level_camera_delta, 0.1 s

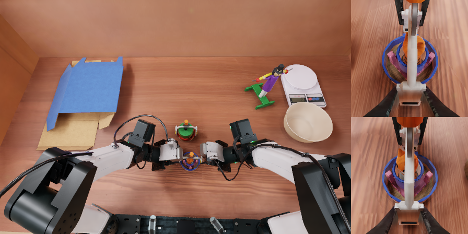R 76 712 173, -74 67 1, 2 0 100, 22. L -24 710 175, 75 66 -2, -3 0 -100, 22. Camera 752, -4 90 44, 100 4 0

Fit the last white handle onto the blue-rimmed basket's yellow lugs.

R498498500500500501528 L500500500501500500528
